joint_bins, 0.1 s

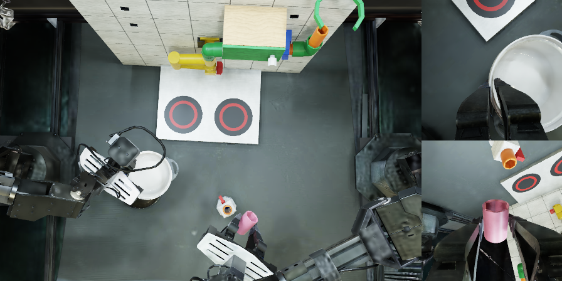R joints 25 29 -31 -24 115 -33, -107 -65 214, 50 -20 -84, 55 82 13, 29. L joints -16 -17 49 -146 -54 95, 24 201 107, 38 -29 -88, -63 -77 -2, 3. Camera -2 0 949, 9 1 -100, 1 -100 -1

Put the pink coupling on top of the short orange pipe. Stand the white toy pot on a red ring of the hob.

127 126 131 125 129 125 0 134 130 126 127 130 131 0
